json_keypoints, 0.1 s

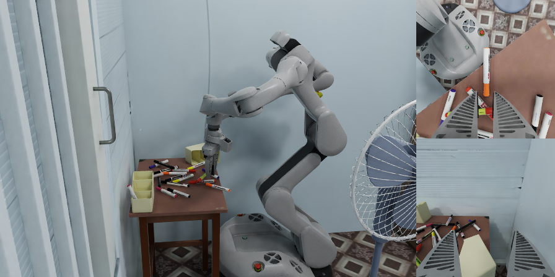R 329 -254 236, 92 1 -40, 1 -100 0, 119. L 366 107 70, 5 -5 -100, 62 79 -1, 31. Camera 559 1782 870, -10 -93 -34, -99 11 0
{"right": {"points": [218.7, -255.5, 284.3, 327.9, -184.7, 236.2, 329.4, -323.9, 236.2]}, "left": {"points": [360.2, 113.6, 189.4, 381.8, 127.4, 69.4, 350.4, 87.4, 69.9]}}

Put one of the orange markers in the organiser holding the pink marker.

{"right": {"points": [218.7, -255.5, 284.3, 327.9, -184.8, 236.2, 329.4, -323.8, 236.2]}, "left": {"points": [363.1, 113.4, 191.5, 386.1, 127.8, 71.7, 353.9, 86.6, 72.0]}}
